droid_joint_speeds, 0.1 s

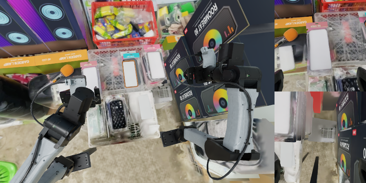R joints -13 78 97 -84 -6 -12, 273 -355 302, 43 1 -90, 1 -100 0, 98. L joints -41 73 70 -46 -25 -26, 303 138 255, 73 -7 -68, -10 -99 0, 98. Camera 97 23 879, 24 -17 -96, -23 -97 11

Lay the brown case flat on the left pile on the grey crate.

[0.00, 0.00, 0.00, 0.00, 0.00, 0.00, 0.00, -0.37, 0.31, 0.01, 0.31, -0.34, -0.21, 0.00]
